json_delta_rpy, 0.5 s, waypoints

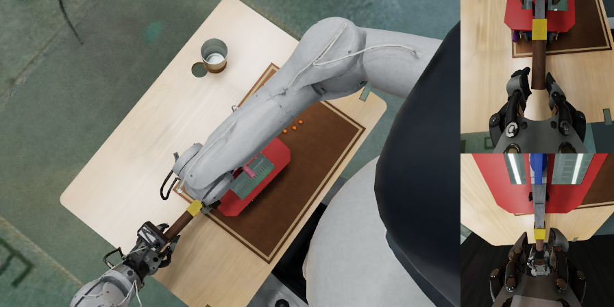R 318 95 129, 0 13 -99, -99 11 1, 41. L 328 221 89, -4 -80 -61, -100 6 -1, 28. Camera 224 105 1109, 10 -14 -98, -80 -60 0

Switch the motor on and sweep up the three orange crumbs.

{"right": {"position": {"x": 32.0, "y": -196.0, "z": 28.0}, "rotation": {"roll": -6.0, "pitch": 0.0, "yaw": -1.0}, "grip": 0.30}, "left": {"position": {"x": 19.5, "y": -26.9, "z": 100.3}, "rotation": {"roll": 23.4, "pitch": -2.7, "yaw": -6.6}, "grip": 0.18}}
